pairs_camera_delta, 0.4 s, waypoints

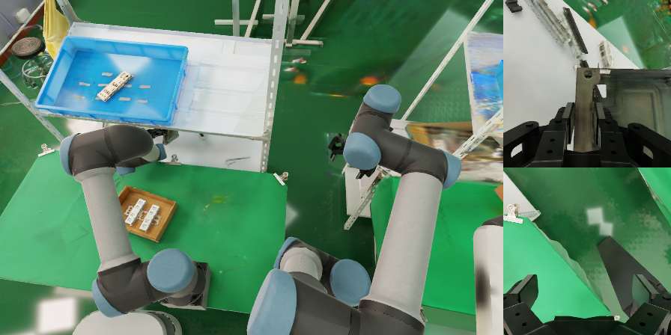R 291 -1 889, -1 53 85, 71 60 -37, 85. L -449 -177 1451, 57 -23 79, 72 -33 -61, 18. Camera 1311, 3 -51 -86

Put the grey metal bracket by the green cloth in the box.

R: position x=+0 y=+0 z=+0 | L: position x=-42 y=+114 z=-128 rotation rx=+2.0 ry=-18.0 rz=+5.2 grip=-18
